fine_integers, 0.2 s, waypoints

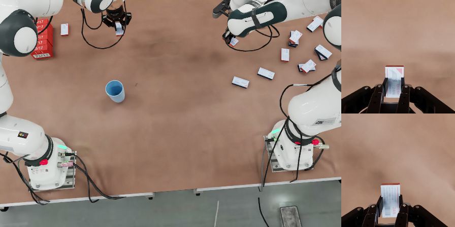R 457 -323 119, 3 -1 -100, 66 -75 2, 35. L 565 199 113, 2 3 -100, 6 -100 -3, 30. Camera -277 4 1184, 34 -2 -94, -8 -100 -1
45708,-32332,11882,29262,10939,353,3486,56528,19893,11315,-31078,-1001,-272,2957

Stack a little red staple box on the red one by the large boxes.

46073,-27977,11616,29826,9698,-20,40,56577,24360,11920,-31421,-749,52,0
